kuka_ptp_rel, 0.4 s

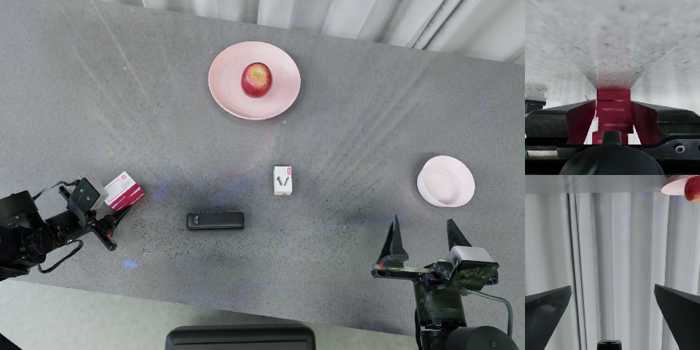R joints -5 3 -1 -3 -1 0, 245 -270 231, 99 -6 -14, 7 100 3, 85. L joints 26 126 34 29 53 58, 328 270 17, 59 -58 -56, 70 71 -1, 41. Camera 150 7 715, 33 -6 -94, 0 -100 6

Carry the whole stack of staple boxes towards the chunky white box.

L: PTP_REL {A1 0.04, A2 0.23, A3 0.15, A4 0.21, A5 0.34, A6 -0.05}
L: GRIP(32.4)
